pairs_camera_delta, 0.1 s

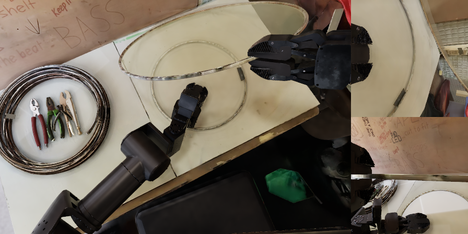R 161 -121 461, -76 -20 61, 27 76 59, 7. L 79 -98 790, 35 -66 67, 92 38 -11, 0. Camera 764, -1 -25 -97

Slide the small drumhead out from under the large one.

R: position x=+0 y=+0 z=+0 grip=-7 | L: position x=-6 y=+18 z=+1 rotation rx=-1.0 ry=-0.4 rz=+0.1
